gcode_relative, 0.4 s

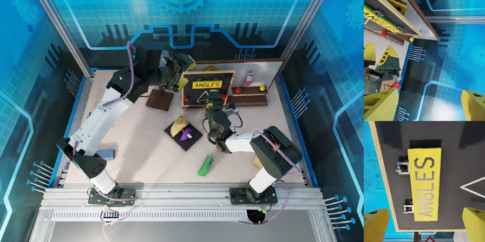R 394 -137 209, 100 3 0, 0 0 -100, 75. L 342 -25 427, 49 -76 -42, 22 -35 91, 64. Camera -158 -4 961, 50 0 -87, -1 -100 -1

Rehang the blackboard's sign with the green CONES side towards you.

T1 G91 G1 X10.8 Y2.3 Z1.2 A0.0 B0.0 C0.0 S75.1
T2 G91 G1 X0.0 Y0.0 Z0.0 A0.0 B0.0 C0.0 S63.8
